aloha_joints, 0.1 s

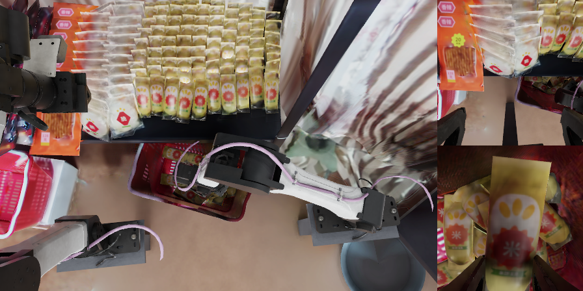R joints 68 159 80 -14 15 110, 172 12 -232, 23 -14 -96, -65 -76 -4, 35. L joints -4 75 83 -79 1 0, 264 288 263, 34 -4 -94, -8 -100 2, 76. Camera -25 25 840, 27 -3 -96, -10 -100 0
[-0.075, 1.302, 1.457, -1.382, 0.018, 0.000, 0.85, 1.195, 2.775, 1.402, -0.245, 0.266, 1.919, 0.39]

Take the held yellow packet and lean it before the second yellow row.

[-0.212, 1.322, 1.417, -1.371, -0.039, -0.144, 0.79, 1.224, 2.667, 1.347, -0.299, 0.317, 1.917, 0.36]
